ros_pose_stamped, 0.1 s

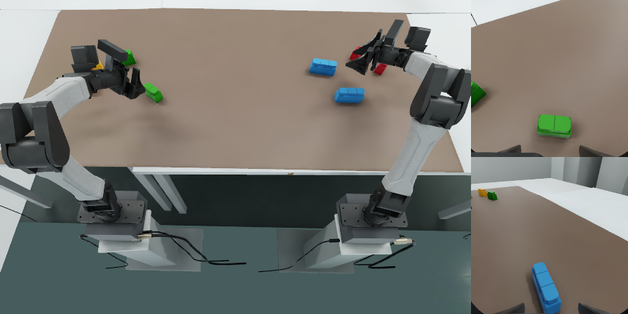R 545 -397 107, 52 82 -24, 85 -53 3, 66. L 407 371 108, 68 -44 -58, -55 -83 -1, 73. Camera -222 18 860, 44 1 -90, 1 -100 0
right_pose: {position: {x: 0.5447, y: -0.3969, z: 0.1071}, orientation: {x: -0.686, y: -0.389, z: -0.543, w: 0.288}}
right_gripper: {position: 0.0665}
left_pose: {position: {x: 0.4074, y: 0.3707, z: 0.1081}, orientation: {x: 0.850, y: -0.258, z: 0.441, w: 0.128}}
left_gripper: {position: 0.0729}

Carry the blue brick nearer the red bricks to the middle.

right_pose: {position: {x: 0.5430, y: -0.3912, z: 0.0857}, orientation: {x: -0.666, y: -0.403, z: -0.529, w: 0.337}}
right_gripper: {position: 0.0666}
left_pose: {position: {x: 0.4054, y: 0.3664, z: 0.0845}, orientation: {x: 0.845, y: -0.280, z: 0.431, w: 0.151}}
